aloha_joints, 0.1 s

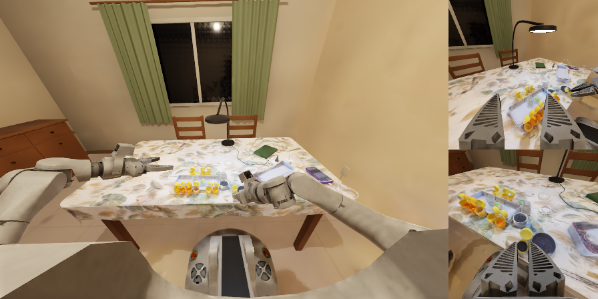R joints -72 -45 -37 -131 80 -54 -49, 241 -41 43, 61 31 -73, 45 -89 0, 29. L joints 95 43 -31 -111 -24 40 -59, 303 331 221, 70 -58 -42, -64 -77 0, 119. Base. Camera -235 24 594, 87 -1 -49, -2 -100 -2
[1.665, 0.743, -0.535, -1.936, -0.416, 0.697, -1.037, 0.99, -1.257, -0.790, -0.639, -2.289, 1.397, -0.941, -0.858, 0.24, 0.000, 0.000, 0.000]

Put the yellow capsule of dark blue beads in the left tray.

[1.665, 0.743, -0.535, -1.936, -0.416, 0.697, -1.037, 0.99, -1.256, -0.787, -0.633, -2.296, 1.423, -0.950, -0.881, 0.21, 0.000, 0.000, 0.000]
